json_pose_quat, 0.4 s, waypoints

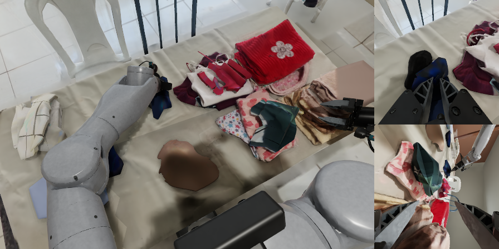R 180 -523 182, 72 54 -42, 35 25 91, 74. L 595 -82 71, 44 -30 -85, -56 -83 1, 12. Camera 103 31 824, 35 -18 -92, -45 -89 0
{"right": {"position": [0.180, -0.523, 0.182], "rotation": [0.237, 0.382, 0.753, 0.481], "gripper": 0.074}, "left": {"position": [0.595, -0.082, 0.071], "rotation": [0.084, 0.920, -0.278, 0.263], "gripper": 0.012}}

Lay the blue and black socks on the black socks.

{"left": {"position": [0.595, -0.082, 0.070], "rotation": [0.083, 0.920, -0.278, 0.263], "gripper": 0.035}}
